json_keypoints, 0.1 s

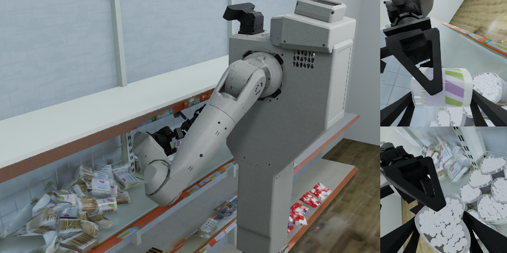R 450 -8 173, 23 88 -42, 62 -46 -63, 60. L 445 12 168, -3 -95 -32, -58 27 -77, 75. Camera -678 1473 913, 54 -77 -34, -81 -58 0
{"right": {"points": [422.2, -113.5, 222.7, 424.8, 10.5, 198.1, 474.6, -26.4, 147.4]}, "left": {"points": [447.5, 125.5, 206.5, 417.1, 24.8, 131.6, 471.9, -1.3, 204.9]}}

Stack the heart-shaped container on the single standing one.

{"right": {"points": [421.3, -112.6, 222.2, 426.7, 9.2, 194.7, 470.4, -22.8, 150.4]}, "left": {"points": [449.5, 126.6, 208.9, 421.5, 25.2, 135.7, 473.2, 0.7, 205.2]}}
